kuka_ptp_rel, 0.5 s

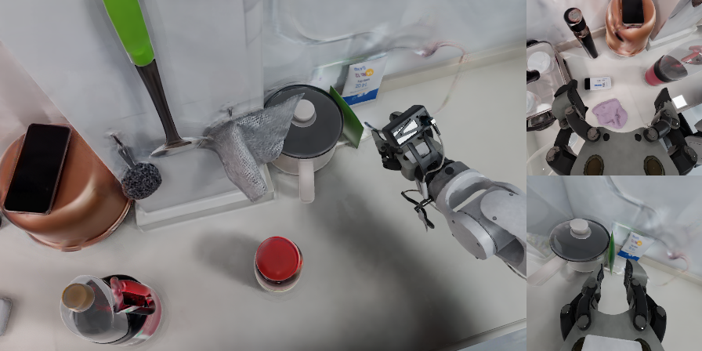R joints -35 -12 17 -107 -24 16 0, 539 -329 196, 92 23 -33, 31 -93 22, 37. L joints 101 -53 -144 -121 12 -31 -81, 355 446 303, 74 -30 -60, -38 -93 -1, 121. Camera 234 -10 866, 38 -11 -92, -28 -96 0

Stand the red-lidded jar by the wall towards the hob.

R: PTP_REL {A1 -0.32, A2 3.64, A3 -0.52, A4 -4.01, A5 -0.31, A6 -6.93, A7 -0.51}
R: GRIP(50.5)
